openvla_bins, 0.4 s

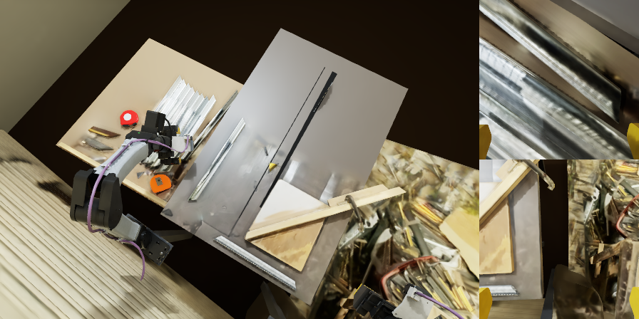R 352 348 650, 24 -13 96, 85 51 -14, 93. L -238 -52 1034, 30 2 95, 4 100 -4, 92. Camera 1017, 0 -25 -97

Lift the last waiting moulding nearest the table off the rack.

128 128 128 128 128 128 255 139 124 130 105 112 78 244
